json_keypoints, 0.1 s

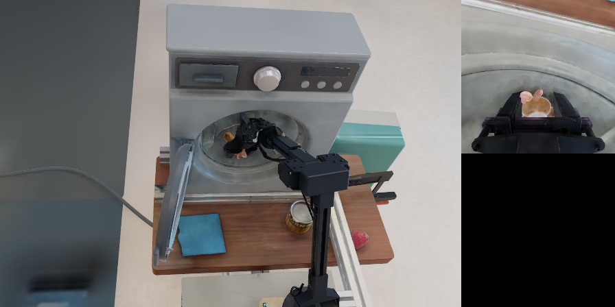R 419 93 124, 31 15 -94, -24 97 8, 37. Camera -205 246 922, 61 -13 -78, -7 -99 11
{"arm": {"points": [381.4, 74.7, 236.4, 425.3, 65.4, 121.5, 411.8, 120.3, 125.9]}}

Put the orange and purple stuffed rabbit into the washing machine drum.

{"arm": {"points": [380.9, 74.3, 235.5, 425.9, 60.1, 120.0, 409.6, 126.1, 125.7]}}
